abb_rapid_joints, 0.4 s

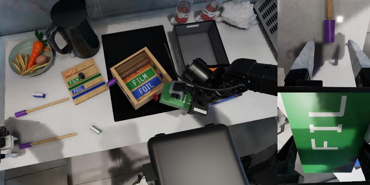R joints 35 95 -71 48 -11 -25, 261 -183 146, 8 5 -100, 85 -52 4, 68. L joints 42 120 -83 54 -26 136, 276 493 52, -1 -31 -95, -100 2 0, 43. Camera 162 40 743, 29 -7 -96, -24 -97 0
T_ROB_R: MoveAbsJ [35.3,94.9,-70.8,48.2,-10.7,-24.5], vmax, fine, tool0;
T_ROB_R: g_MoveTo 68.1;
T_ROB_L: MoveAbsJ [41.7,119.9,-82.5,53.7,-25.8,135.6], vmax, fine, tool0;
T_ROB_L: g_MoveTo 43.2;

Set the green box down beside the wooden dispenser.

T_ROB_R: MoveAbsJ [44.9,96.4,-65.1,42.6,-11.8,-29.7], vmax, fine, tool0;
T_ROB_R: g_MoveTo 26.6;
T_ROB_L: g_MoveTo 44.4;
